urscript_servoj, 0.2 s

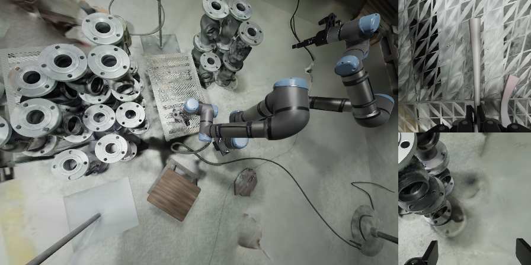R joints -72 -54 -112 -78 82 16, 376 -316 594, 47 0 -88, 0 -100 -1, 87. L joints -34 -90 -137 -42 90 -20, 317 487 210, 0 0 -100, 97 -25 0, 9. Camera 139 709 1172, 4 -27 -96, -47 -85 22
servoj([-1.2508, -0.9377, -1.9482, -1.3528, 1.4255, 0.2855]) # right
rq_move(0) # right
servoj([-0.5998, -1.5751, -2.3982, -0.7412, 1.5726, -0.3569]) # left
rq_move(229) # left

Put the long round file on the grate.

servoj([-0.6019, -1.6005, -2.4079, -0.7066, 1.5726, -0.3652]) # left
rq_move(189) # left
